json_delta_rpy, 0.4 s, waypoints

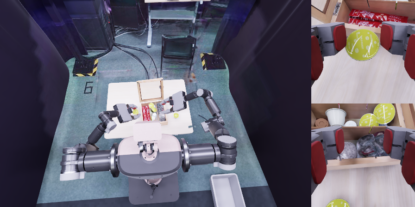R 500 -122 120, 13 62 -78, 99 -4 13, 68. L 473 101 136, 41 -47 -79, -90 -33 -27, 50. Camera -159 -17 1466, 47 -3 -88, -7 -100 0

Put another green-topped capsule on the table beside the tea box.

{"right": {"position": {"x": 3.2, "y": -1.6, "z": 2.4}, "rotation": {"roll": -0.3, "pitch": -0.5, "yaw": 0.0}, "grip": 0.65}, "left": {"position": {"x": -20.2, "y": 91.1, "z": -15.7}, "rotation": {"roll": -3.1, "pitch": 2.0, "yaw": 0.3}, "grip": 0.46}}
